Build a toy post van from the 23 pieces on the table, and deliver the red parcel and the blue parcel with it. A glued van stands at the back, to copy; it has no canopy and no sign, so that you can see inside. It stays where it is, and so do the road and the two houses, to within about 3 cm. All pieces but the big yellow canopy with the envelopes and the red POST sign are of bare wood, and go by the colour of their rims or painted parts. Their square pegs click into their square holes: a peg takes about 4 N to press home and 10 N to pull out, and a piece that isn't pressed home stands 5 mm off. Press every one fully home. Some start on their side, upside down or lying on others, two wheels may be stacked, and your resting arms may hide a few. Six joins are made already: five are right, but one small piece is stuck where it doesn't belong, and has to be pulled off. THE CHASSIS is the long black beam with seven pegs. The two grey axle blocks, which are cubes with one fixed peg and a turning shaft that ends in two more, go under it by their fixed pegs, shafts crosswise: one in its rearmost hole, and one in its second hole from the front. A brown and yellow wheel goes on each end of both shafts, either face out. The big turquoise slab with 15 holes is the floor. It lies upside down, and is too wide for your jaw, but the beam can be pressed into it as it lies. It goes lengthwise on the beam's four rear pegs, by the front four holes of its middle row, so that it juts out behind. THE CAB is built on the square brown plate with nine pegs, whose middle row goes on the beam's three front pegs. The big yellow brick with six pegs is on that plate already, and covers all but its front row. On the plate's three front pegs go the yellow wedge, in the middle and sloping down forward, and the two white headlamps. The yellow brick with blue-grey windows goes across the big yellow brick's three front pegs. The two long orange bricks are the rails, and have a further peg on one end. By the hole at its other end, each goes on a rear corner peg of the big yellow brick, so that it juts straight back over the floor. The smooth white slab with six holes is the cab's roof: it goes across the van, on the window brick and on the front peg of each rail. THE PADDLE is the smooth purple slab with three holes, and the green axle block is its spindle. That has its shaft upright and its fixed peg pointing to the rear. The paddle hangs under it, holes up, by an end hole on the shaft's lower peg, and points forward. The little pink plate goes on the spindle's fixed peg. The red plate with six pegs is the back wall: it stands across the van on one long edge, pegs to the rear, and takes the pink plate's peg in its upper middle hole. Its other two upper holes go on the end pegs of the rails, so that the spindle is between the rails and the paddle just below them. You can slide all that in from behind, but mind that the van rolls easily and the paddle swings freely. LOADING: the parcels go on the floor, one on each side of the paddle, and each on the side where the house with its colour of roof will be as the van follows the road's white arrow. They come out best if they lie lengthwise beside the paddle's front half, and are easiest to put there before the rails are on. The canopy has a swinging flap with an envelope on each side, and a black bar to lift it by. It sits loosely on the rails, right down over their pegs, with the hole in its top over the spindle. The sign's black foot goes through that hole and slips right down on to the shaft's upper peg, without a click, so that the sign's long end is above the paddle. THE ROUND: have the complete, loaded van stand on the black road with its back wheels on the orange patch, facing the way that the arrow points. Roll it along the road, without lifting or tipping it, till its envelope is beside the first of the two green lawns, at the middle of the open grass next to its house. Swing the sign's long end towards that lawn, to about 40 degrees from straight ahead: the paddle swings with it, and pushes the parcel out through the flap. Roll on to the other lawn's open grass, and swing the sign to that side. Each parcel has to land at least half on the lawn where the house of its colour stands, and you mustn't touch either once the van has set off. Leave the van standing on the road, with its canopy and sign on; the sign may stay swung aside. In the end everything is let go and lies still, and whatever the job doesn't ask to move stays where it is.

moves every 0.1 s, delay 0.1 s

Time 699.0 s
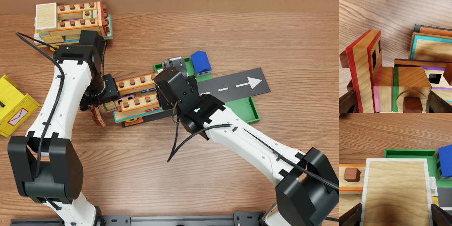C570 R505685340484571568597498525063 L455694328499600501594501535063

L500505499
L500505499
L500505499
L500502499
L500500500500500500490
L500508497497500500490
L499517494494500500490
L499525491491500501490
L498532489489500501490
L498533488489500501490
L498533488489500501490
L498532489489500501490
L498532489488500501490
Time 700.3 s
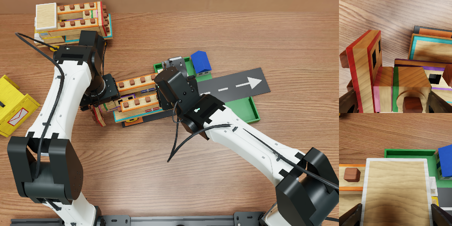C570 R505685340484571568597498525063 L455694328499600501594501535063

L498532489488500501490
L499524492491500501490
L500515495494500500490
L500510497496500500490
L500504499498500500490
L500505499
L500505499
L500505499
L500505499
L500505499
L500505499
L500505499
L500505499
L500505499
L500505499
L500505499
L500505499
L500505499
L500503499
L500500500500500500490
L499510497496500500490
L499520493492500501490
L499530490489500501490
L498539487486500502490
L498540486486500502490
L498539486486500502490
L498536487487500501490
L498535487488500501490
L498535487488500502490
L499524491491500501490
L499514495494500500490
L500511496495500500490
L500505499498500500490
L500505499
L500505498
L500505499
L500505498
L500505499
L500505499
L500505498
L500505498
L500505499
L500505499
L500505499
L500505499
L500505499
L500503499
L500500500500500500490
L499512496496500500490
L499523492491500501490
L498535488487500501490
L497546484484500502490
L497547484484500502490
L497542485485500502490
L497541485486500502490
L497541485486500502490
L497541485485500502490
L498529489490500501490
L499516494494500501490
L500509497496500500490
L500505498497500500490
L500505498
L500506499
L500506499
L500506499
L500506498
L500506499
L500506499
L500506498
L500506499
L500506499
L500506499
L500506498
L500506498
L499503499499500497490
L498501499501500494490
L499505498501500494490
L499507498500501495490
L500509498499501497490
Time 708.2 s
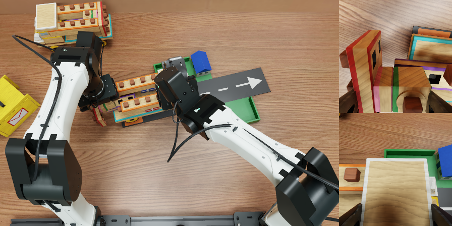C570 R505685340484571568597498525063 L454694328502600503593497536063

L500511497497501498490
L500514496496501498490
L500517495495501499490
L500517494495501499490
L500517494495501499490
